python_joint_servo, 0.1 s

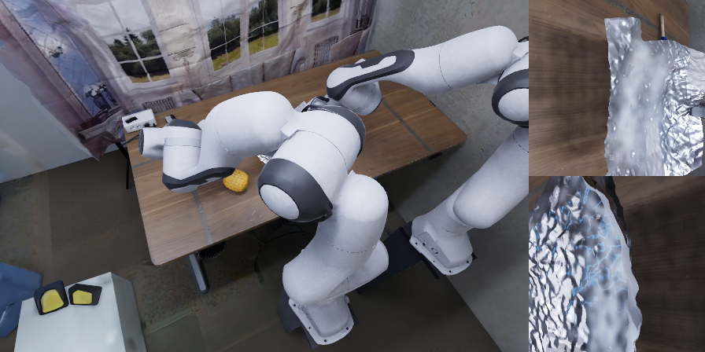R joints 16 7 7 -133 58 142 25, 484 15 225, 3 59 -81, -5 -81 -59, 2. L joints -3 10 33 -123 -49 93 96, 471 343 278, 0 -81 -59, 0 -59 81, 59. Camera -74 467 1017, 48 -22 -85, -41 -91 0
right.servo_j([0.281, 0.124, 0.127, -2.315, 1.012, 2.481, 0.432])
right.gripper.move(0.002)
left.servo_j([-0.061, 0.173, 0.579, -2.146, -0.863, 1.621, 1.680])
left.gripper.move(0.059)

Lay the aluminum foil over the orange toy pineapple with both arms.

right.gripper.move(0.000)
left.servo_j([-0.021, 0.302, 0.549, -2.102, -0.985, 1.518, 1.769])
left.gripper.move(0.061)
